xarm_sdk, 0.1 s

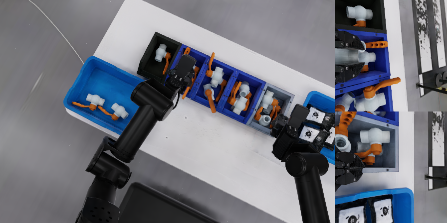R 621 -171 70, 58 1 -82, 2 -100 0, 3. L 628 249 89, 67 1 -74, -6 -100 -7, 29. Camera 210 125 1410, 17 8 -98, 45 -89 0
right.set_servo_cartesian([620.7, -171.0, 69.9, 180.0, -35.1, 1.1])
right.set_gripper_position(22)
left.set_servo_cartesian([628.0, 249.1, 89.4, -174.5, -42.0, -7.0])
left.set_gripper_position(229)

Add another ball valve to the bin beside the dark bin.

right.set_servo_cartesian([619.3, -171.3, 68.0, 179.9, -34.9, 1.2])
right.set_gripper_position(0)
left.set_servo_cartesian([627.6, 249.9, 84.3, -174.4, -42.0, -7.0])
left.set_gripper_position(0)
